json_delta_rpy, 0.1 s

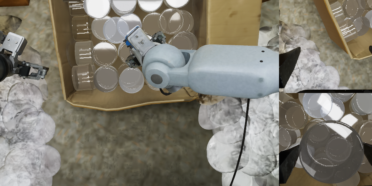R 562 -10 337, 59 14 -79, 57 -77 29, 91. L 470 297 421, 47 -13 -87, -35 -93 -5, 101. Camera 103 4 1195, 33 0 -94, -1 -100 0

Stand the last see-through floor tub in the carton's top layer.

{"right": {"position": {"x": 6.6, "y": -2.3, "z": -0.4}, "rotation": {"roll": -0.2, "pitch": -0.3, "yaw": -0.1}, "grip": 0.75}, "left": {"grip": 1.00}}
